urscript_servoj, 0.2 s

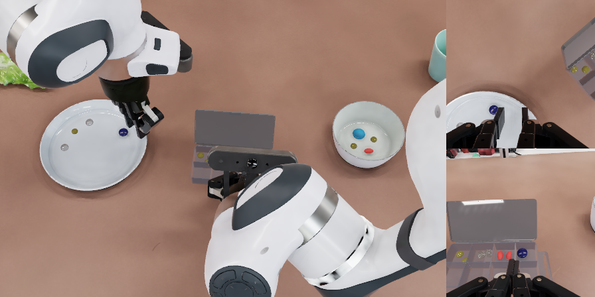R joints 34 44 28 -109 -101 123 138, 446 -15 29, 79 -4 -62, -5 -100 0, 1. L joints -19 32 -17 -111 15 140 0, 517 179 57, 0 1 -100, -69 -72 0, 26. Camera -3 -6 854, 51 4 -86, 5 -100 -2
servoj([0.6009, 0.7598, 0.4811, -1.9092, -1.7573, 2.1437, 2.4023]) # right
rq_move(251) # right
servoj([-0.3274, 0.5662, -0.2970, -1.9304, 0.2698, 2.4440, -0.0074]) # left
rq_move(180) # left

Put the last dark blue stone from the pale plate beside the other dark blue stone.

rq_move(254) # right
servoj([-0.2538, 0.5746, -0.3127, -1.9575, 0.3005, 2.4801, 0.1708]) # left
